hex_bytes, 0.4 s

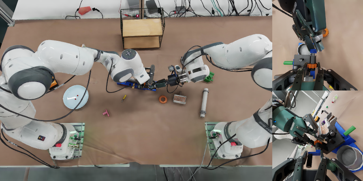R 89 935 359, -94 31 -16, 17 81 56, 40. L 32 945 378, 23 97 -4, -19 0 -98, 30. Camera 1055, -2 94 33, 100 2 0

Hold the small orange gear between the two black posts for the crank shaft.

8208067EC86A7858C6FE8800801806800800800FFD
